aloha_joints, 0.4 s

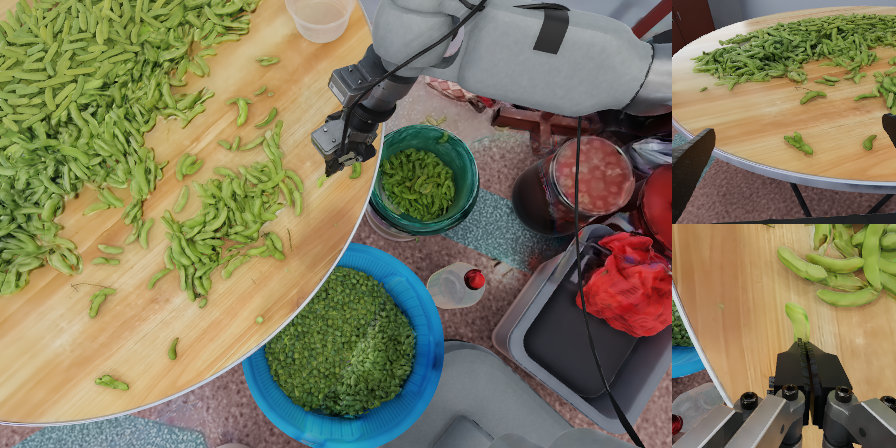R joints 27 37 -63 80 32 -29 -69, 543 -188 809, 5 41 -91, 99 -14 0, 5. L joints 99 -64 -72 -133 -39 32 25, 418 351 906, 93 -21 -29, -22 -98 0, 100. Camera 356 -15 1517, 16 -16 -97, -70 -71 1
[1.730, -1.119, -1.255, -2.321, -0.672, 0.557, 0.439, 1.00, 0.463, 0.650, -1.096, 1.396, 0.566, -0.512, -1.203, 0.05]

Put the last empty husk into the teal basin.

[1.730, -1.119, -1.255, -2.321, -0.672, 0.557, 0.439, 1.00, 0.470, 0.470, -1.113, 1.368, 0.533, -0.316, -1.311, 0.03]
